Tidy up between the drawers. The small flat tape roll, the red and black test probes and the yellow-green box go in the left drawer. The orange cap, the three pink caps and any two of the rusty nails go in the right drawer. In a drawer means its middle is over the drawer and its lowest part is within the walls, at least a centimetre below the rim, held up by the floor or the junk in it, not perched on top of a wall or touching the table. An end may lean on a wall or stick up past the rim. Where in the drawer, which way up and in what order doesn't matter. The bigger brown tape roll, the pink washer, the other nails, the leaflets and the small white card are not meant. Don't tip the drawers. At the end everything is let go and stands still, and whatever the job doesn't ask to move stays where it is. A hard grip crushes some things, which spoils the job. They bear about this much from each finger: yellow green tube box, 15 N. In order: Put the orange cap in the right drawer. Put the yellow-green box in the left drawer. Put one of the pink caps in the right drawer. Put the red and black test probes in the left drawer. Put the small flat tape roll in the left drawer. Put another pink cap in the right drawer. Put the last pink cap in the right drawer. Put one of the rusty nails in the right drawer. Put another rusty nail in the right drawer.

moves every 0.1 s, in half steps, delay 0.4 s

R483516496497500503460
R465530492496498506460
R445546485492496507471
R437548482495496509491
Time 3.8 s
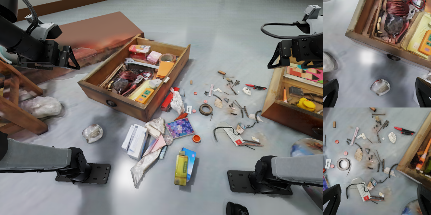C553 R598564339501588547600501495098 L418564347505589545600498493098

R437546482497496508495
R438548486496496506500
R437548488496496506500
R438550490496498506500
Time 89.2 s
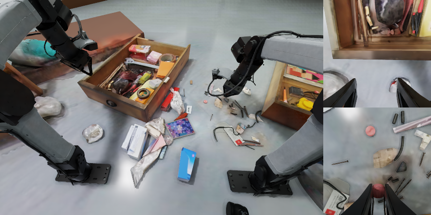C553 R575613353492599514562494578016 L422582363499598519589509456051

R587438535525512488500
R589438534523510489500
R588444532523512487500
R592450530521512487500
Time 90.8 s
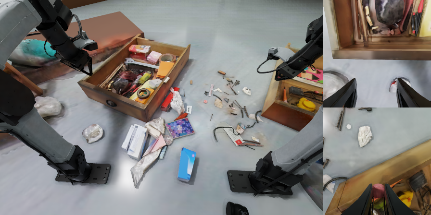C553 R630600364509595530582476552016 L422582363499598519589509456051

R603482532517516483500
R601484533517516483500
R602488535517516483500
R603488537519516482500
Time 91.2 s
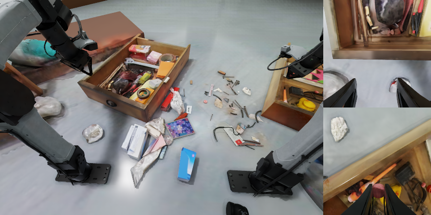C553 R644600367514594531585473544016 L422582363499598519589509456051

R605490536519516482500
R604496534519516482500
R605496536518516480500
R602498535518516480500
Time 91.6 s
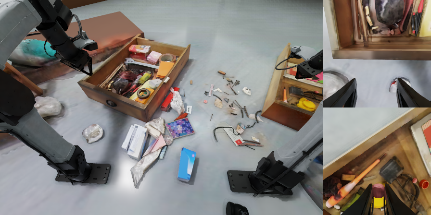C553 R657603369518593531588470537016 L422582363499598519589509456051

R602500535519518482500
R602500535519520482500
R603500532519520482500
R598508530519520482500
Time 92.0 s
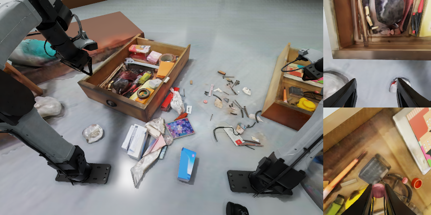C553 R671609372523592532590467530016 L422582363499598519589509456051

R591512529519520484500
R581510526519518484500
R571500528519516484500
R555494526517512483500
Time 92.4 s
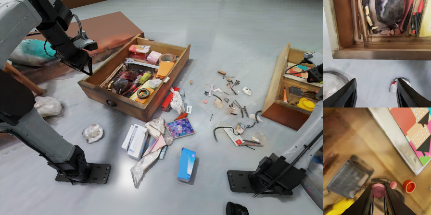C553 R683616375528590533591464522016 L422582363499598519589509456051

R542488524515510483500
R535486523515510483500
R531494520512510487500
R527496515511508489500
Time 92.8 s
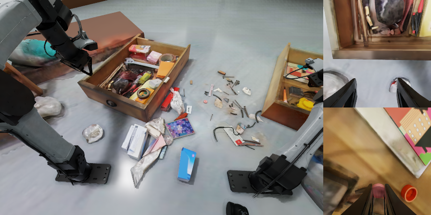C553 R692624376530589533592463516016 L422582363499598519589509456051

R528492517511508489500
R528492517511508489500
R527498515511508489500
R527498513511508489500
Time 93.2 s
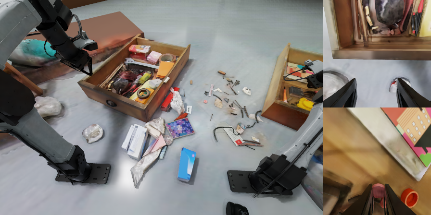C553 R693627377532588534591462513016 L422582363499598519589509456051

R525490514510506487500
R525482514510506487500
R527474513510506487500
R527474513510506487500
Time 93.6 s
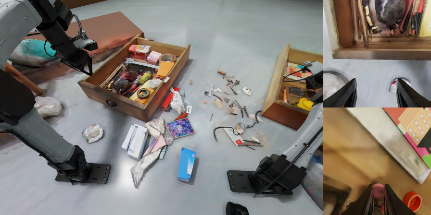C553 R694629377532588534592462512016 L422582363499598519589509456051

R525474514510506487519
R524474512510506487519
R521476511509506490511
R516480507508504493500
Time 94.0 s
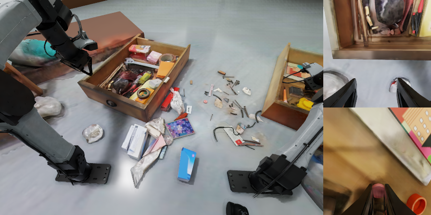C553 R694631377532588534592462512016 L422582363499598519589509456051

R510480505504502494500
R506484504
R503486501
R501486502
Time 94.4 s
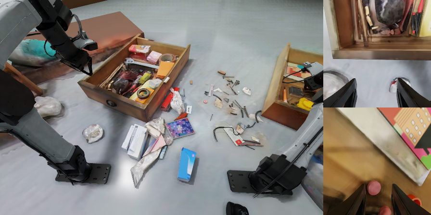C553 R696630378536586536591459509034 L422582363499598519589509456052

R501486502
R501486502
R501488502
R501488502
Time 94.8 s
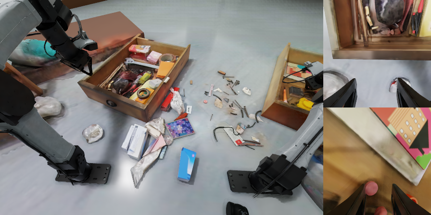C553 R697630379537585536590457508034 L422582363499598519589509456052

R498490501
R498494501
R497498499
R497498499
hold
R498496501
